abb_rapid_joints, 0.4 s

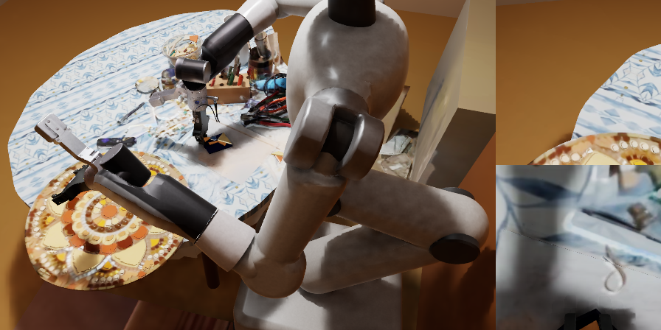R joints 62 38 -89 -91 147 33 -71, 372 -135 25, -1 1 -100, 1 -100 -1, 17. L joints -16 18 7 -103 -27 61 8, 563 227 184, 79 -11 -60, -14 -99 -1, 69. Camera 15 655 924, 17 -62 -77, -97 -26 0
T_ROB_R: MoveAbsJ [62.3,37.5,-88.6,-91.2,146.6,32.6,-71.4], vmax, fine, tool0;
T_ROB_R: g_MoveTo 16.6;
T_ROB_L: MoveAbsJ [-15.8,18.4,7.2,-102.9,-27.3,61.5,8.0], vmax, fine, tool0;
T_ROB_L: g_MoveTo 69.3;

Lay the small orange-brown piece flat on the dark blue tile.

T_ROB_R: MoveAbsJ [61.8,37.2,-88.9,-90.4,145.6,32.7,-70.6], vmax, fine, tool0;
T_ROB_R: g_MoveTo 2.6;
T_ROB_L: g_MoveTo 69.4;
